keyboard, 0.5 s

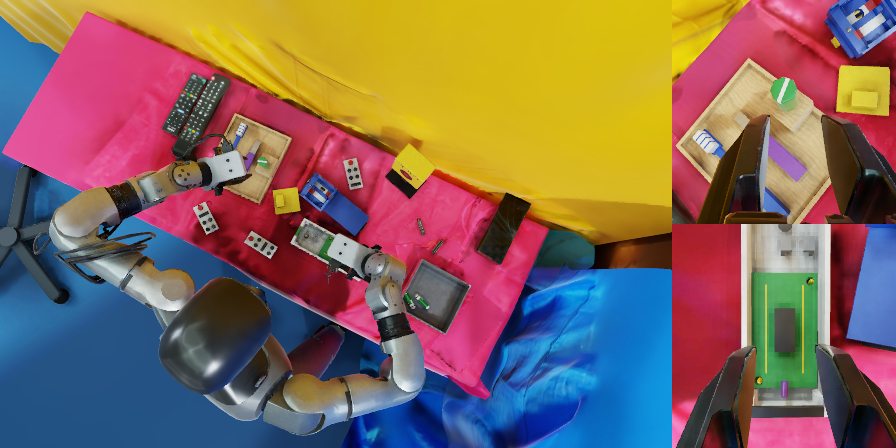R 28 1059 74, -42 88 22, 49 2 87, 32. L -192 1001 258, 61 73 30, 24 19 -95, 29. Camera 1131, 0 99 14, 100 0 0

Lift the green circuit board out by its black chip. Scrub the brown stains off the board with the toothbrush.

R> x1 L> a24 f18 w3 k2 q13 l2 x1
